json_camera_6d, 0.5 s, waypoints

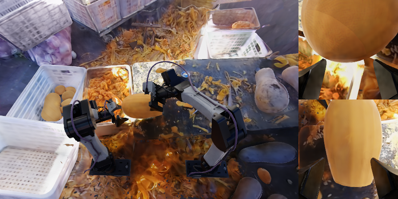R 13 13 871, -76 26 60, 3 -90 43, 85. L -155 82 978, 88 -26 40, 44 77 -46, 86. Camera 909, -2 -52 -85
{"right": {"position": [0.013, 0.013, 0.871], "rotation": [-0.652, -0.340, -0.677, 0.028, -0.904, 0.427], "gripper": 0.085}, "left": {"position": [-0.155, 0.082, 0.978], "rotation": [0.190, -0.585, -0.789, 0.440, 0.769, -0.464], "gripper": 0.086}}

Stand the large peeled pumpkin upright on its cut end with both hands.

{"right": {"position": [-0.023, 0.017, 0.898], "rotation": [-0.671, -0.306, -0.676, 0.054, -0.929, 0.367], "gripper": 0.084}, "left": {"position": [-0.145, 0.074, 0.988], "rotation": [0.192, -0.592, -0.782, 0.451, 0.761, -0.466], "gripper": 0.086}}
